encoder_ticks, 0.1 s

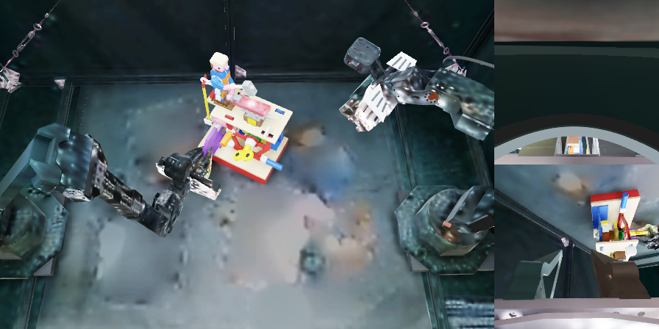R joints -41 -34 40 0 45 -1, 193 -236 231, 40 48 -78, -78 62 -2, 37. L joints 0 39 36 -62 -84 13, 185 58 57, 88 -48 0, 48 88 -2, 7. Camera -313 -21 961, 45 -1 -89, -1 -100 1
1585,1656,2507,2053,2562,2032,37,2044,2496,2457,1338,1095,2196,7

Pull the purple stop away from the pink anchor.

1585,1656,2507,2053,2562,2032,37,2024,2493,2468,1316,1087,2188,0
